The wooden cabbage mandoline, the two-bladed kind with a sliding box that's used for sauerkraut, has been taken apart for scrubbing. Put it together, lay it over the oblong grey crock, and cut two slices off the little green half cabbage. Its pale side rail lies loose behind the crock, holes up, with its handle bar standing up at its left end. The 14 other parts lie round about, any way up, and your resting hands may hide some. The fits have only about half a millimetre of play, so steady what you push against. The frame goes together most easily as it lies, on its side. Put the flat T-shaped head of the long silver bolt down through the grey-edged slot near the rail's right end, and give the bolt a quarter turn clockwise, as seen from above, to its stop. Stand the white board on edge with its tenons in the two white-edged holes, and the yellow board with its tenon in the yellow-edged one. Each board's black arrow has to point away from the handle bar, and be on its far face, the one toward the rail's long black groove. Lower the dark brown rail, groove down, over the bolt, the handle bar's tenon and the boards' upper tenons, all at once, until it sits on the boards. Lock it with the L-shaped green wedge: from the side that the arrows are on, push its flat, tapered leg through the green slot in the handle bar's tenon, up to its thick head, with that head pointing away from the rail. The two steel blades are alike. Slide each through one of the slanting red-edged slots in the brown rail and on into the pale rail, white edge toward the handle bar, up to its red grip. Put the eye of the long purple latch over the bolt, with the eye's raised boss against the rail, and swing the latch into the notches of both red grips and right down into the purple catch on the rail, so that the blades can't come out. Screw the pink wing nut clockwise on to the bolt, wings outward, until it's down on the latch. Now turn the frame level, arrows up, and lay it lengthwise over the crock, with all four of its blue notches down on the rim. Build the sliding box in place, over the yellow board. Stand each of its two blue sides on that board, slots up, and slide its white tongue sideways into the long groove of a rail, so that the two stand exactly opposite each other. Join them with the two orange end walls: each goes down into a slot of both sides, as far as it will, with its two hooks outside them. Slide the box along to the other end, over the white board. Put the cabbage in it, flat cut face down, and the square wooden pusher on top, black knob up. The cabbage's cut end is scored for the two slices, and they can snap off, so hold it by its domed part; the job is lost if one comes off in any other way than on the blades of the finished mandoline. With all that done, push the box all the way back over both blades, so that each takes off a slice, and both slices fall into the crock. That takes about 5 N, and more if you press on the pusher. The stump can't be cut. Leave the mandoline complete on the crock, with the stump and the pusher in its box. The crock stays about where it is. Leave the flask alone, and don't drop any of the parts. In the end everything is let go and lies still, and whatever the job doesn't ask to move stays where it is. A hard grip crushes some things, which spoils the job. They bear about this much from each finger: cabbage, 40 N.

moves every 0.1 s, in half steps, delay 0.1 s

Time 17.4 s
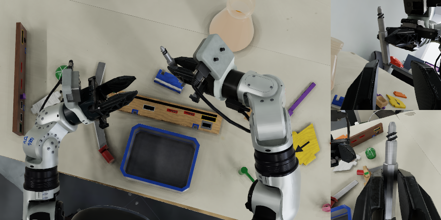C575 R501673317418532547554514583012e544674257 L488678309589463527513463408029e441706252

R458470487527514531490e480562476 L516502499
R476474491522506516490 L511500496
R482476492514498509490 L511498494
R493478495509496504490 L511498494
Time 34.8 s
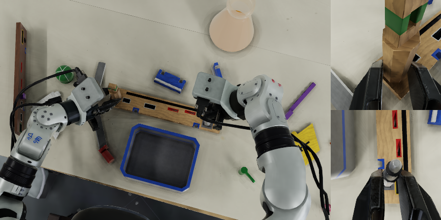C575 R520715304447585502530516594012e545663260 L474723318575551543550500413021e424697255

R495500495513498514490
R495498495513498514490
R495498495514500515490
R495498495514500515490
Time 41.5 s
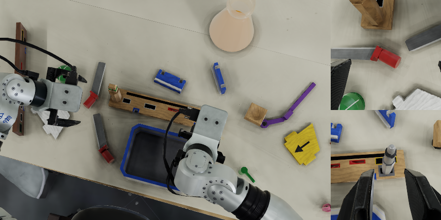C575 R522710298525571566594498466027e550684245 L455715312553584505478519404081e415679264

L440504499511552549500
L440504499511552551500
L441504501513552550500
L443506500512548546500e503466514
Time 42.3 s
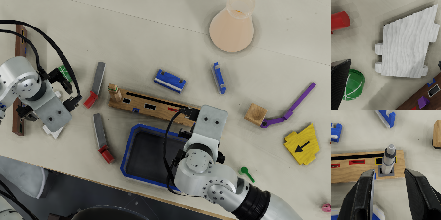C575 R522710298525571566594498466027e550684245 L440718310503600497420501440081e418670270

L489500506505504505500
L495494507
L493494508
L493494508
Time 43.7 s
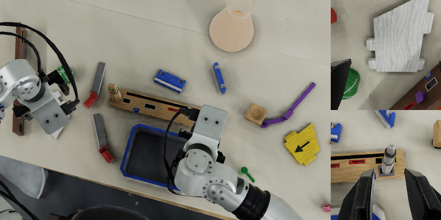C575 R522710298525571566594498466027e550684245 L438718311499600500418499443081e418670270

L499536496
L503534497
L501530496
L499526494
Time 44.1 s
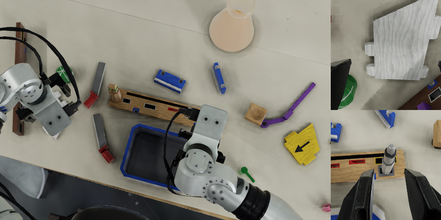C575 R522710298525571566594498466027e550684245 L438723311500600501420500441081e418672270

L499524494
L501524494
L501520494
L499518494e500496502
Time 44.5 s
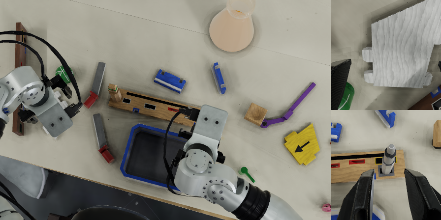C575 R522710298525571566594498466027e550684245 L438726311500600501420500440081e418673270

L501520494e503496503
L501516494496502501460
L499510494498500500460
L501504496498500500460
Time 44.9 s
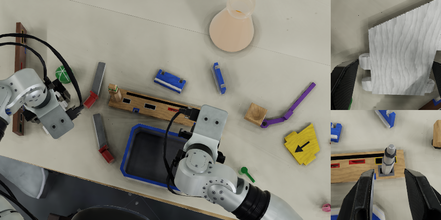C575 R522710298525571566594498466027e550684245 L438728311499600500419499441066e419673270

L501504496498500500460
L501506494498500500460
L501506496498502500460
L501504496
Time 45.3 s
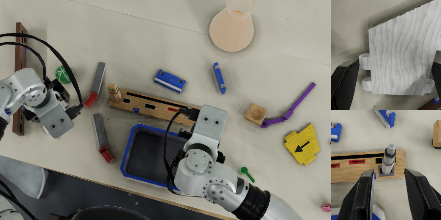C575 R522710298525571566594498466027e550684245 L438728311499600501420500441065e419672270

L501504496
L501504496
L501504496
L499504496
L501504496
L499504496
L500504498
L500504498
L500504498
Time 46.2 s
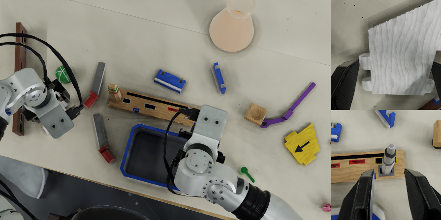C575 R522710298525571566594498466027e550684245 L438728311499600501419500441065e419672270

L502502498
L502502498
L502504498
R490484492512508508500 L500492498
R481470486520514516500 L500478498498498500490
R459448482538506535500 L511466496501502504490
R444440479545492550500 L522456499507506505490
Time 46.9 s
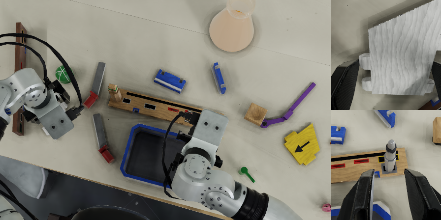C575 R520707296524567570592506462027e551684243 L438727310498600498419498442065e419672270

R434442479551476556500 L554420511518522498490
R438432489557470555500 L580390518525534493490
R441430494560466550500 L590378519530542485490
R441432494560462548500 L585384516527542482490
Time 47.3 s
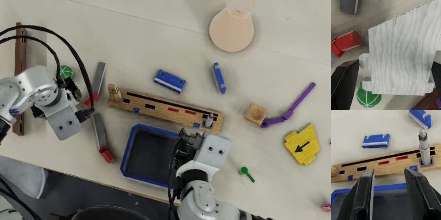C575 R511700292495550586588544480027e554685234 L448715310500600506411503455065e419668271

R444434498561462546500 L590382517528548478490e519454520
R446438497561462544500 L598376520531552475490e528450525
R452448504556466543500 L605380514533556472490
R454458506552468542500 L605386512532558470490
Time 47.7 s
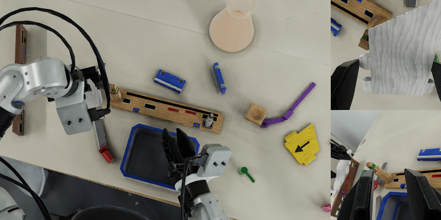C575 R501691292466513593572567517027e555687224 L465694313517596521403520486065e423661275

R471478518534482534500 L608394509536558468490
R486494528516496527500 L610398505542558466490
R494500520503502516500 L594450490544548474490
R496500509500502508500 L579492477544540478490
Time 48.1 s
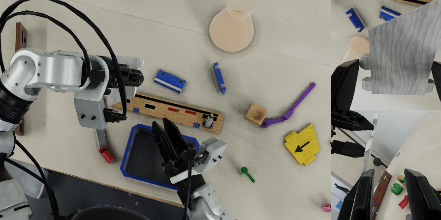C575 R497687296457489590556575536027e551692224 L485680313543586528411536526065e430659280

R496498499 L547522473536522486490
R496496499 L528524478527508490490
R495494497 L512504491517500494490
R495496497 L507486503513498495490
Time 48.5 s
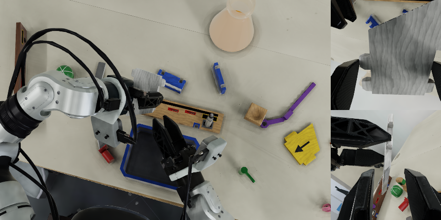C575 R497688297458489590555575535027e550693225 L492687308552579533418536544065e430666280

R495496497 L504476507509498494490
R496496499 L502478508507498494490
R498496498 L502480508505498495490
L500480508505496497490
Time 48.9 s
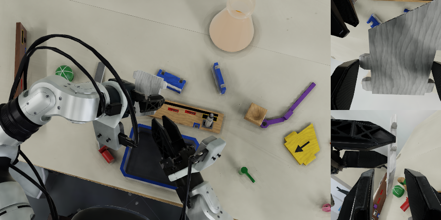C575 R496687296458488590554576536027e550693225 L493687308552578535418535545065e429666279

L499484506505498497490
L499490504
L500494502
hold
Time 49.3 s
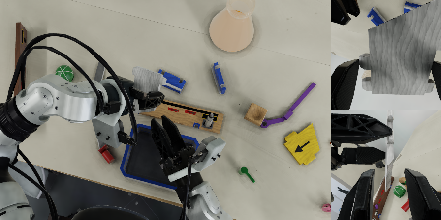C575 R496687296458488590554576536027e549693225 L493685309553576537418536545065e429666279

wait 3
R495498515
R489498527498502500500
R491502526
R492506522
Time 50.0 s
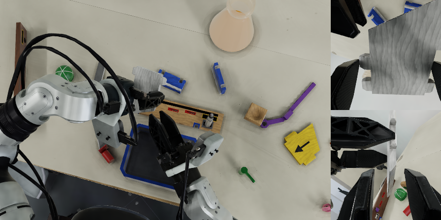C575 R495686299458487590554576536027e549694227 L493684309553576537418536545065e429666279

R492502522
R492500522
R494502520
R495502515
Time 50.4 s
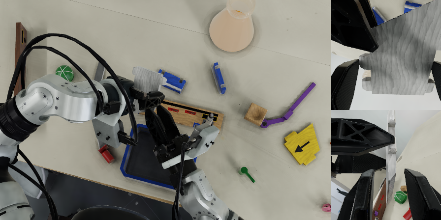C575 R494686302458488590554576535027e547695231 L493684309553576537418536545065e429666279

R493500516
R493500516
R495500515
R498500511498500500473
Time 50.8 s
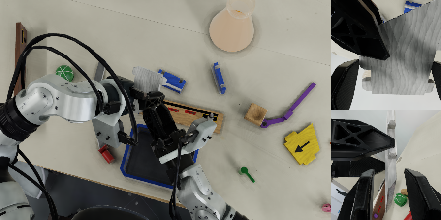C575 R492686305458488590554576535027e546695233 L493684309553576537418536545065e429666279

R499502506498500500473
R499500504500500500487
R500500502500500500495
R500500502500500500495
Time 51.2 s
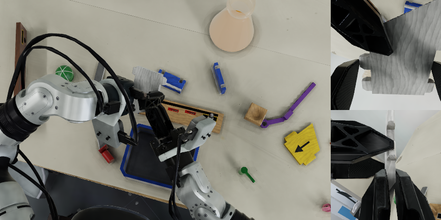C575 R492686305458489590554576535006e545695233 L493684309553576537418535545065e429666279

R500500502500500500495
L500500500500500500515
L500500500500500500515
L495492495500500500513
L488484492
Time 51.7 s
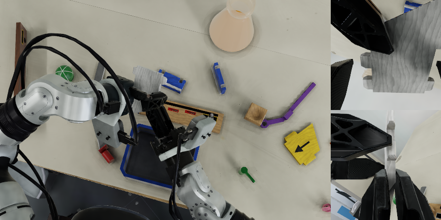C575 R492686305458489590555576534006e545695233 L493684309553576537418536545078e429665279

R500492502510490506495 L478472484
R503486505519482510495 L473464481
R510480510529464500495 L473476477496488499500
R517476513534454487495 L473492479493476497500
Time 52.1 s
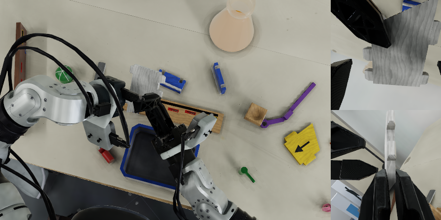C575 R492684306451480585548575545006e546694234 L489680307553576538417535544080e426663277

R519478514526450468495 L470504484478464482500
R517484513519454457495 L467506489465458469500
R517492511512460444495 L466502495455456461500
R515500511508464441495 L471498498454458457500
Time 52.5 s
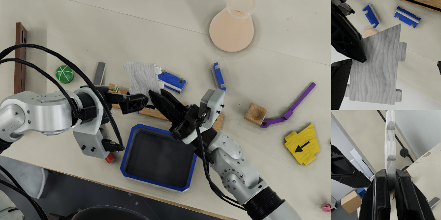C575 R494680308424480562544555571006e552683241 L483681304552576538415549519080e419664272

R515508511503468436495 L470498504451460455500
R517514511500470434495 L470498504451460455500
R519520510498472433495 L471496506451460455500
R519522512498474433495 L469496509450458458500
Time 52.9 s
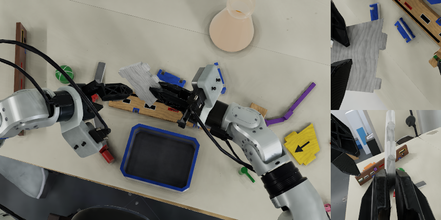C575 R494679309410510542543534584006e554670249 L478682304563572530430569482080e412665265

R521534514495476431495 L469496509450458458500e481506467
R517540515495474431495 L469496509450460458500e483508467
R514554515495474431495 L470494511450460460500
R514566517495474431495 L468492511452460459500
